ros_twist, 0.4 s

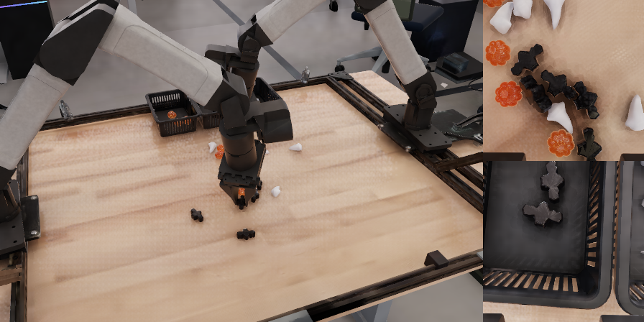R 163 -66 18, 40 3 -91, 5 -100 0, 16. L -86 24 17, 33 -23 -92, -58 -82 0, 18. Camera -727 264 595, 77 -29 -57, -35 -94 0

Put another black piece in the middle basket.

right_twist: {linear: {x: -0.007, y: 0.004, z: 0.050}, angular: {x: 0.03, y: -0.01, z: 0.00}}
right_gripper: {position: 0.000}
left_twist: {linear: {x: -0.002, y: -0.003, z: 0.035}, angular: {x: -0.03, y: 0.01, z: 0.00}}
left_gripper: {position: 0.000}
